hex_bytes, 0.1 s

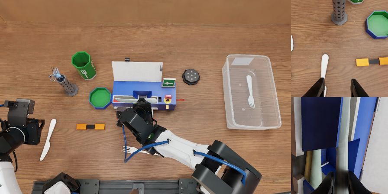R -21 772 268, -5 56 83, -11 -83 55, 16. L -356 650 156, 5 82 57, 100 -1 -8, 30. Camera 861, -1 94 35, 100 1 0

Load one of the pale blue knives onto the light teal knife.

7FD7F7801800800800E4C800800800800800800ACC
